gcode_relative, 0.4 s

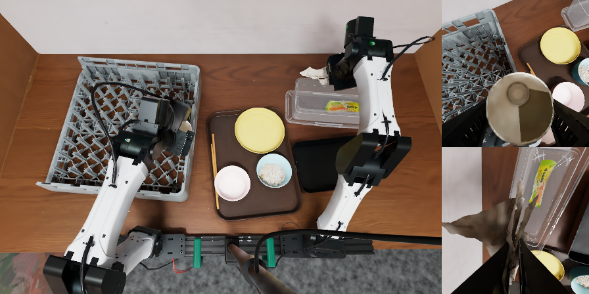R 499 -324 204, 35 -11 -93, -93 -17 -33, 11. L 305 158 215, 48 -22 -85, -42 -91 0, 74. Camera 10 45 900, 35 -1 -94, -1 -100 1

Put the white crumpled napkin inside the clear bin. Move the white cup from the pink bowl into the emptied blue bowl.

T1 G91 G1 X3.4 Y-7.4 Z-3.5 A0.1 B-0.1 C-2.8 S0.0
T2 G91 G1 X0.0 Y0.5 Z-0.4 A0.0 B0.0 C0.0 S60.6
